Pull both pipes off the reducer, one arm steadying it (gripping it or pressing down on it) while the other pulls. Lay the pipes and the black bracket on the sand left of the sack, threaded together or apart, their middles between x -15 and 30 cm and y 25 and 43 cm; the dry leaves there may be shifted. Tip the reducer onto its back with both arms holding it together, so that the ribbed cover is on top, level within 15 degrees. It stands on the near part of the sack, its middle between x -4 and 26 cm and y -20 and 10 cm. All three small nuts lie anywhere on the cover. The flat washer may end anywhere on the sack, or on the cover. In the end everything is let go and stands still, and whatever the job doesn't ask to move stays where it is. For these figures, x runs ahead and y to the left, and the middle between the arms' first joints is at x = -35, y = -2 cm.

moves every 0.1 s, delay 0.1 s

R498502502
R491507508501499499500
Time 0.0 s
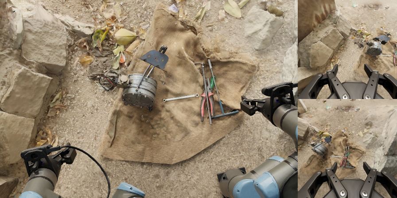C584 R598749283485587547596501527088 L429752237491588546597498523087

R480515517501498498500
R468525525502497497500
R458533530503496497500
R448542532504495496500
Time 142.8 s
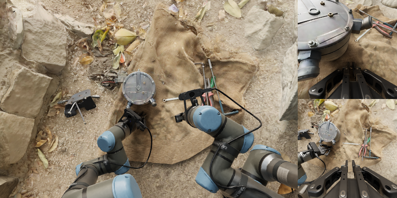C584 R546788268496599514597500526017 L502858271549577542577485438014

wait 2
L500500500500500500485
L500500500500500500485
L500500500500500500486
L500500500500500500492
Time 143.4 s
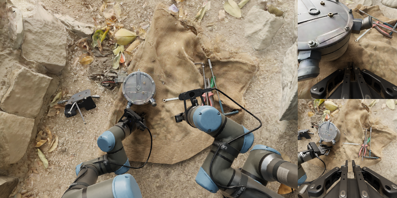C584 R546788268496599514597500526017 L502858271549577542577485438008

L500500500500500500492
L500500500500500500492
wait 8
L499497498
L499494497
L497488489500500501492
L497485482501499502492
L497478473502498505492
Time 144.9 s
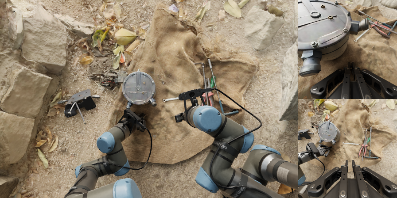C584 R546788268496599514597500526017 L501855269548577542577485438008

L499474470503497506492
L500461477503497506492
L499454487502498505492
L497446504502498505492
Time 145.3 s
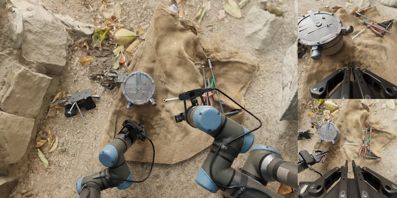C584 R546788268496599514597500526017 L501845260542579545580492440008

L495445515503498505492
L492449531503498505492
L489455540503498505492
L492474530502498503492
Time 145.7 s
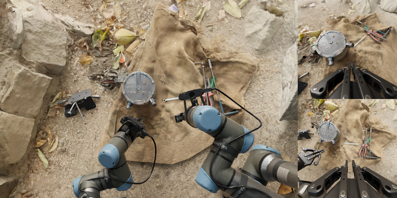C584 R546788268496599514597500526017 L499826266536580549581499442008

L497489512
hold
hold
hold
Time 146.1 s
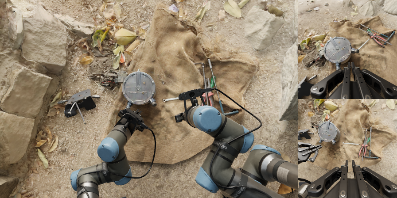C584 R546788268496599514597500526017 L497821272533580550582502443008

L496501515
L489507550
L482517582
L484521576
L491514541
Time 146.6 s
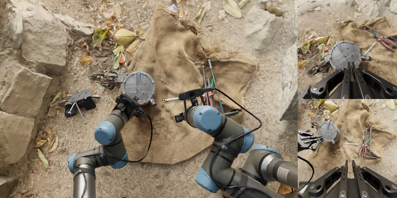C584 R546788268496599514597500526017 L493825290533580550582502443008

L498504511
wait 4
L499501500
L500501500
L500502500
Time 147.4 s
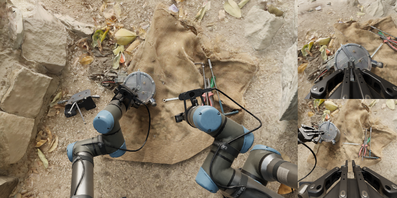C584 R546788268496599514597500526017 L492827297533580550582502443008

L500503500
L500503500
L500503499
L500503499
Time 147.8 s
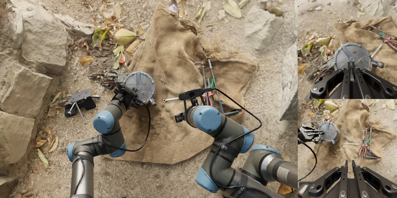C584 R546788268496599514597500526017 L492827297533580551582502443008

L500504499
L500503500
L500503500
L500502500
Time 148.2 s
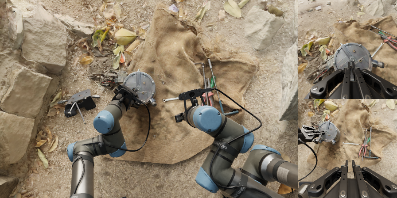C584 R546788268496599514597500526017 L492828297533580550582502443008

L500502500
hold
L500502499
L500502499
L500502500
L500502500
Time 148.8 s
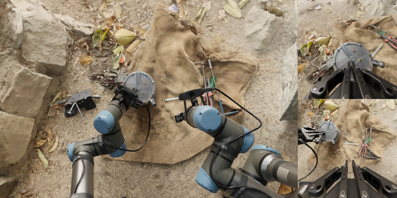C584 R546788268496599514597500526017 L492829297533580550582502443008

hold
hold
L500501500
L500502500
hold
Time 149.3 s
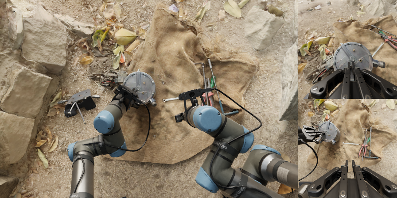C584 R546788268496599514597500526017 L492829297533580550582502443008

hold
hold
hold
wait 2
L500500500500500500514
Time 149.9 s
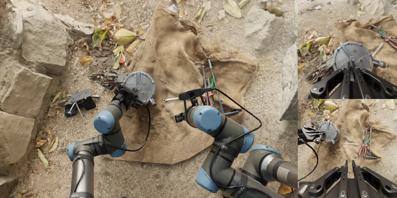C584 R546788268496599514597500526017 L492830297533580550582502443008

L500499500500500500512
L500497500500500500512
L500496500
L500488501
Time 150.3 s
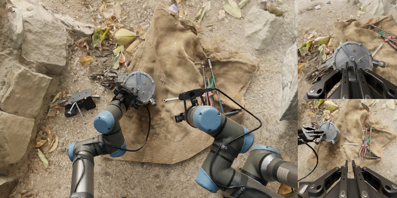C584 R546788268496599514597500526017 L492830296533580550582501443020

L500482502
L496471488500500500507
L493465474500500500507
L490460463501500500513
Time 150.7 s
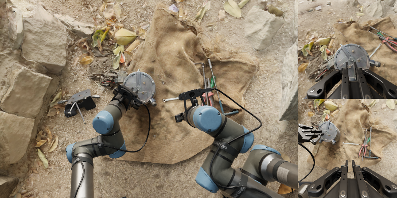C584 R546788268496599514597500526017 L491823294533580550582501443024

L491461463501500501506
L491461463501500501513
L491461463500500500507
L494474477501500500506
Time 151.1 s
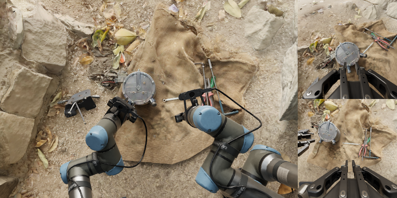C584 R546788268496599514597500526017 L488809280533580550582502443037

L497488491
hold
hold
hold
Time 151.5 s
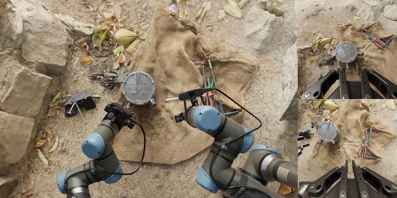C584 R546788268496599514597500526017 L487805276533580550582502443040

hold
hold
hold
hold
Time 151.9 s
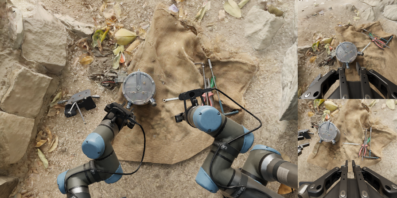C584 R546788268496599514597500526017 L487805276533580550582502443040

hold
hold
hold
hold
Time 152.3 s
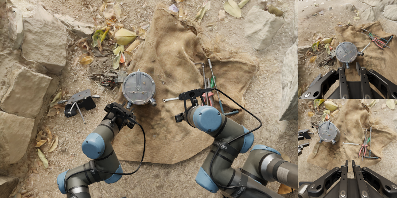C584 R546788268496599514597500526017 L487805276533580550582502443040

hold
hold
hold
hold
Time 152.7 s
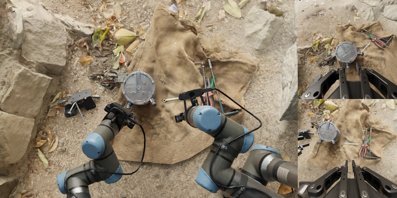C584 R546788268496599514597500526017 L487805276533580550582502443040

done
